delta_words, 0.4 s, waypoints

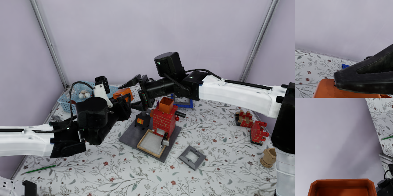R -79 385 470, -93 36 9, 31 88 -36, 70. L -89 384 461, 31 9 95, 88 -41 -25, 48. Camera 678, 0 64 77, 100 1 0

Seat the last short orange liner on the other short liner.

R up 1 tipaway 0 close 35 L down 1 tipaway 0 close 13
